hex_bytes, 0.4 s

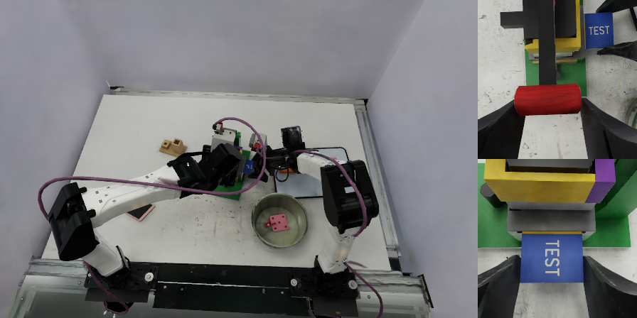R 56 874 521, -85 49 21, 22 -3 97, 55. L -45 761 444, 17 65 74, 97 3 -25, 52. Camera 935, 1 84 54, 100 -1 0

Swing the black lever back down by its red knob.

800800800800800800D5F6B181C8BA7E37FB7F3E0B
